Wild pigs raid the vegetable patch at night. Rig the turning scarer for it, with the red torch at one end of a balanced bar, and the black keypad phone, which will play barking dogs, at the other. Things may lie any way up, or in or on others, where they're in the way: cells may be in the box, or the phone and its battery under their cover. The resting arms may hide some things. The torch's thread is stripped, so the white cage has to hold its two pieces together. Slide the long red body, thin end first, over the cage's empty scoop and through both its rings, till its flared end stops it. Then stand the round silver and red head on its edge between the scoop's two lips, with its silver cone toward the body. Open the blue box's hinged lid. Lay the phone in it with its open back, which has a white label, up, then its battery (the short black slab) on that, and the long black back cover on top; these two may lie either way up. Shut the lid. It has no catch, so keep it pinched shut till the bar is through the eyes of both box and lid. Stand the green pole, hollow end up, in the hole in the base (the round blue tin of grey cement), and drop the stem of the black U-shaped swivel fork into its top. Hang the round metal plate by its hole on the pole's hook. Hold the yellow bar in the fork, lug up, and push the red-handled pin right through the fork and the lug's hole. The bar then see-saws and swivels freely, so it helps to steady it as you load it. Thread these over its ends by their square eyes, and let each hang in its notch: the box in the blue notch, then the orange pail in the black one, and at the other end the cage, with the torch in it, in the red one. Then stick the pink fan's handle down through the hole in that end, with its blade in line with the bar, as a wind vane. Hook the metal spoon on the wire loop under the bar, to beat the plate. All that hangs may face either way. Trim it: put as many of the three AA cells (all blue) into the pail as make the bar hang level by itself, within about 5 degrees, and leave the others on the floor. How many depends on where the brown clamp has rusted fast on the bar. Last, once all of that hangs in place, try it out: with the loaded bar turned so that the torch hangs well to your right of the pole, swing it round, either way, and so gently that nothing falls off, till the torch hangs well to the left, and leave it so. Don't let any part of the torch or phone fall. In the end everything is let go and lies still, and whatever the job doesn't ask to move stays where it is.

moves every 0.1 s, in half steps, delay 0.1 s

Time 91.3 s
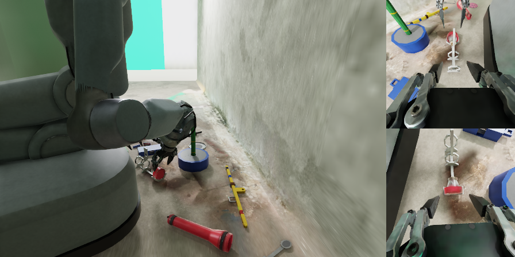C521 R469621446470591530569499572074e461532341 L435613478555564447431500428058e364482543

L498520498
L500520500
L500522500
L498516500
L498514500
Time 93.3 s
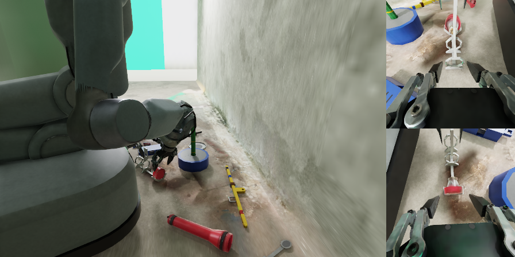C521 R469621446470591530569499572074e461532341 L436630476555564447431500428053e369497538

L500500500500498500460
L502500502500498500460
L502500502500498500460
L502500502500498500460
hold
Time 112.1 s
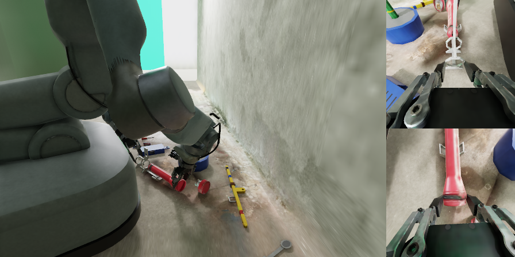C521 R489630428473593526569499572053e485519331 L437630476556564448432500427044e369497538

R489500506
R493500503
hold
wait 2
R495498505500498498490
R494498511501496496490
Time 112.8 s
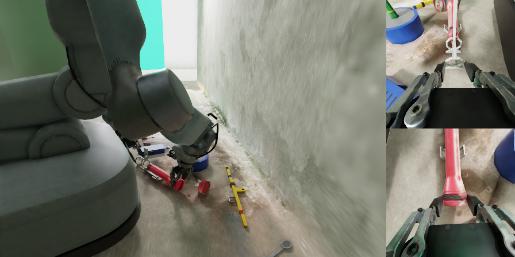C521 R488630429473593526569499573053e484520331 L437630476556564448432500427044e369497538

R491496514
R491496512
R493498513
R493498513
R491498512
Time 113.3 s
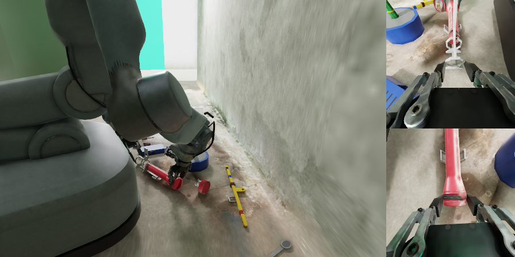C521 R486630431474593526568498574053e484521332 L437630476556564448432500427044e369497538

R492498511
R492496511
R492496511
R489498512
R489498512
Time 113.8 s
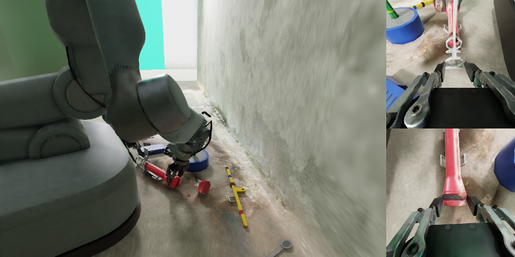C521 R483630433474593526568498574053e483522333 L437630476556564448432500427044e369497538

R490498510
R490498510
R490498510
R490498510
R489498512
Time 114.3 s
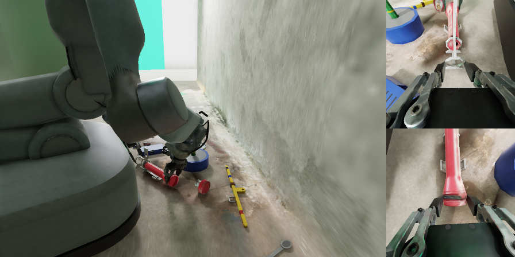C521 R481630435474593526568498574053e482523335 L437630476556564448432500427044e369497538

R489498512
R490498510
R489498512
R490498510
R490498510
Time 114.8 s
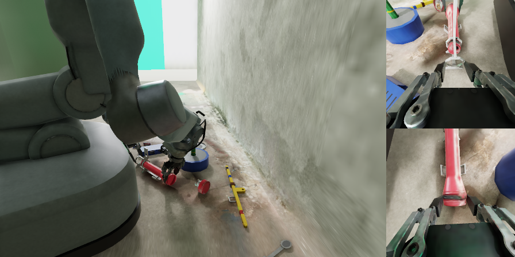C521 R479630438474593526568498574053e482525336 L437630476556564448432500427044e369497538

R489498512
R489498512
R490498510
R489498512
R490498510
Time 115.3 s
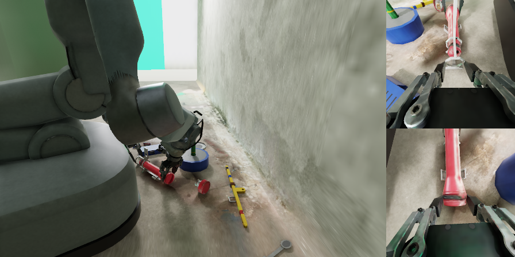C521 R476630440474593526568498574053e481526338 L437630476556564448432500427044e369497538

R490498510
R489498512
R489498512
R490498510
R490498510
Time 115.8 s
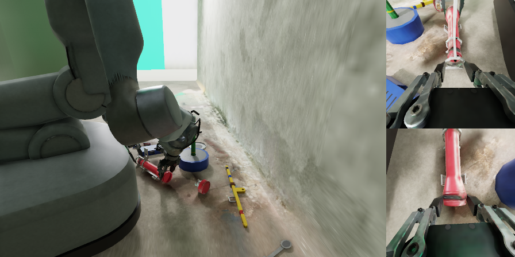C521 R474630442474593526568498574053e480527339 L436630476556564448432500427044e369497538

R490498510
R489498512
R489498512
R490498510
R490498510
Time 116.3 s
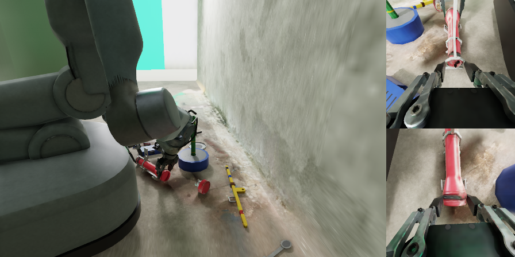C521 R472630444474593526568498574053e479528341 L436630476556564447432500427044e369497538

R489498512
R487498512
R487498512
R485498513
R485498513e484508507
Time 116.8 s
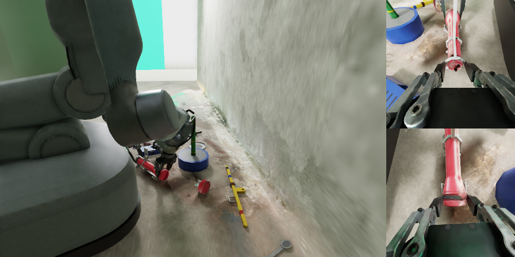C521 R469630446475593526568498573053e478529342 L436630476556564448432500427044e369497538

R487498512e482508507
R487498512
R487498512
R488498510
R485498511
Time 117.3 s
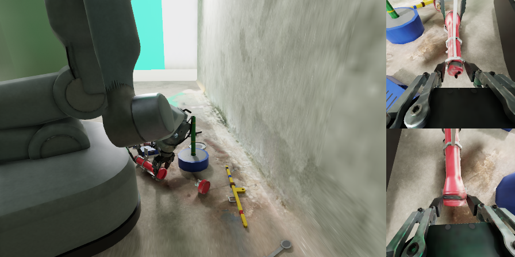C521 R467630449475593526568498574053e476531344 L436630476556564448432500427044e369497538

R485498511
R485498513
R485498513
R485498511e480508508
R485498511e476508507
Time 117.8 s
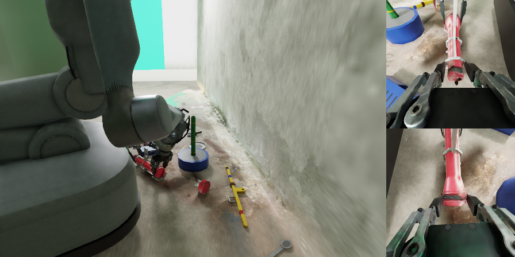C521 R465630451475593526568498574053e474532346 L436630476556564448432500427044e369497538

R485496513
R485496511
R487498512500500500490
R485498513
R483496513
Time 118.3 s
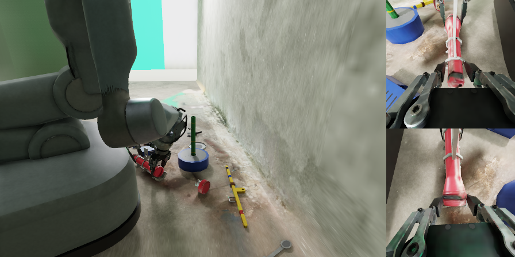C521 R462630453475593526568498574054e471533348 L436630476556564448432500427044e369497538

R485496511e478506508
R483498515e476508509
R483498513
R485498511
R485498511
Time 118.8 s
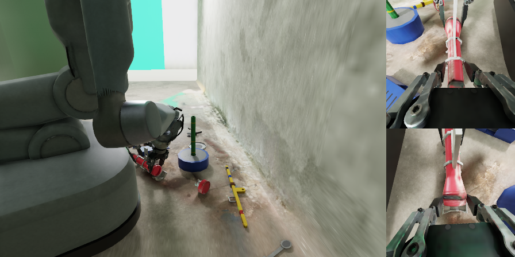C521 R460630455476594526568497574054e468535350 L436630476556564448432500427044e369497538

R485498511
R485498511e480506508
R485498513e478506510
R485498511
R488498510
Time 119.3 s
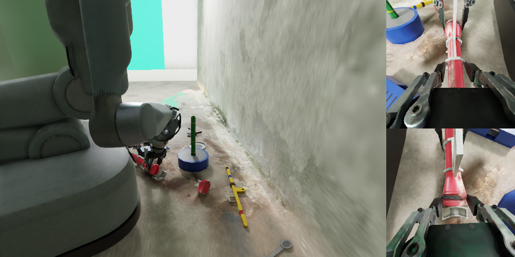C521 R457630458476593526568497574053e465536352 L436630476556564448432500427044e369497538

R485498511
R485498511
R485498511
R485498511
R483498513
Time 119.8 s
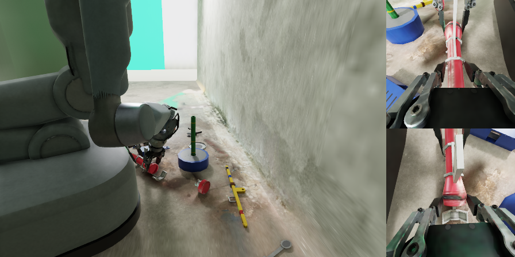C521 R456631459476594526568498573053e464536353 L436630476556564448432500427044e369497538

R485496511
R500500500500500500490
hold
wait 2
R498500502500500500516 L500500498500500500519
R498500502500500500516 L500500498500500500519
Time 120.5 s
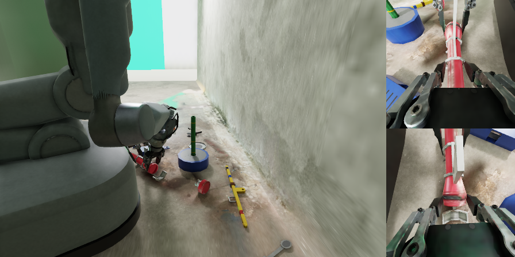C521 R455631460476594525568497573054e463537354 L436630476556564448432500427044e368497538

R498500502500500500513 L500500498500500500516
R502500500500500500505 L500500498500500500505
hold
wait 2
R505470497 L492472507
R508442493 L485446513
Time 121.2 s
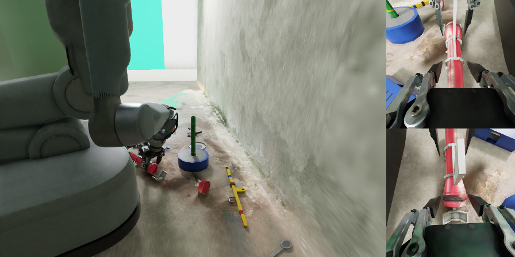C521 R455631460476594525568497573068e463537354 L436631476556565448432500427060e369497538

R515428495502500500506 L485442523498494502460
R522428492502500498506 L492446519495488505460
R544458483e499492477 L499468514492482509466
R561484474502500500500e499490475 L506488509492480509485
R569502463 L509498508492480509494
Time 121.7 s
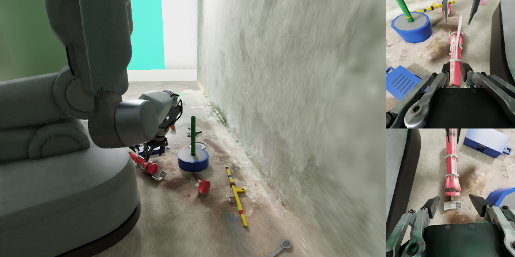C521 R460617456475593526567498574073e467534348 L434619481558565451440494420019e363486542

R548502473 L503500507495488505500
R546504475500502500500 L502498509495488505500
R553504470502500502500 L505500513494482509500
R574508460500502502500 L507500514494480511500
R552504474 L505498507495488505500
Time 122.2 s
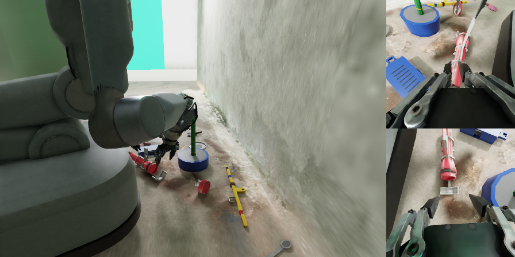C521 R472617449474593526567498574073e470532343 L435620483560567456452487413016e363486541

R550504476 L506498509495488505500e489498496
R555504471 L509500514494482509500
R574508460500502500500e541476478 L515498517492478509500
R550504474e536480483 L508498510495486505500
R551506472 L508500512497488505500
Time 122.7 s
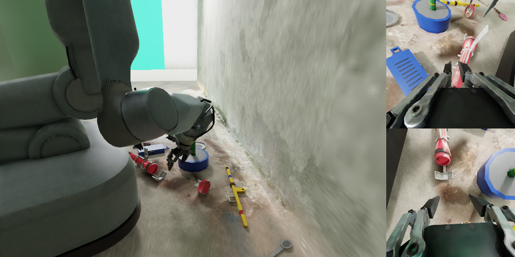C521 R487618441473592527568499573073e477528339 L438619486562569462468478408016e361485541

R551504470502498502500 L513500517494482509500
R572508460 L518498520492480509500
R552506474 L513496515495488505500
R548504475500502502500 L515496515497488505500
R556504469e533480490 L520498521494482509500
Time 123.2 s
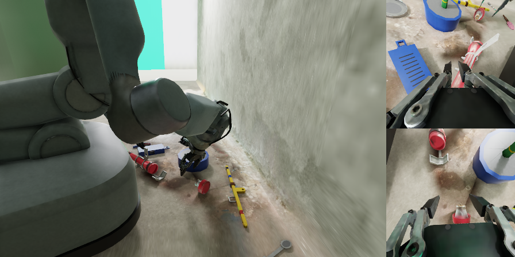C521 R499619435472592527568499573073e482525336 L440620489562571466481472406016e361485541

R576506459e539476490 L526496522494480509500
R551506472 L519494516497486504500
R544506474500500502500 L519494516495486503500
R556504469 L520498523494482507500
R576506459500502500500 L523498525494480509500
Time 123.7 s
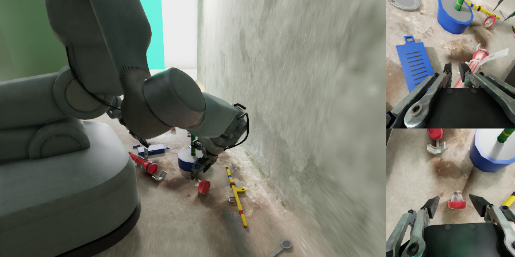C521 R509620429469591528567500574073e488521335 L444620493561574472498466406016e361485541

R550504474 L521496517495486505500
R521504486e519486496 L528496522494482507500
Re515488495 L534498532491472512500
R501500496 L549494537489468512500
R502500498 L549496537489468512500
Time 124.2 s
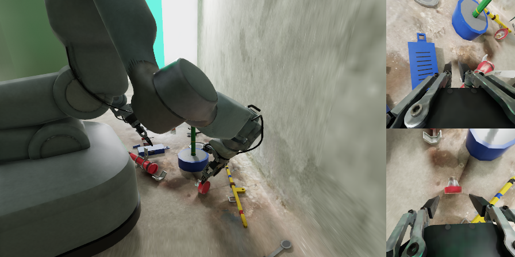C521 R519621423469591528568500573073e493518335 L449620499559578479519461410016e362485541

L551496539489470512500
L551496539489470512500e504518493
L555498542492468511500e506524491
L551500541489466512500
Re511490496 L548504543489468514500
